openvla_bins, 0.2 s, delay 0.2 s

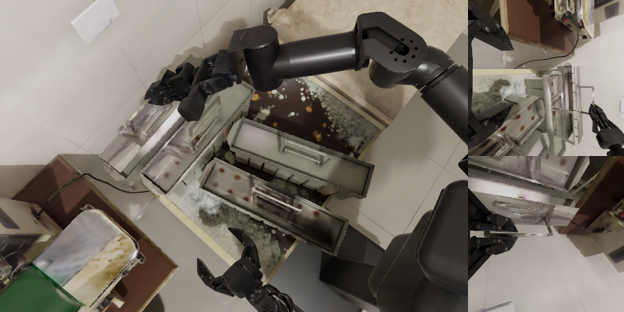R -225 -160 822, -83 14 53, -51 -58 -64, 8. L -58 227 803, -58 -42 70, 71 -67 19, 103. Camera 1065, 0 -27 -96

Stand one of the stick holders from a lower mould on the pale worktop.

128 128 128 128 128 128 0 128 128 128 128 128 128 255
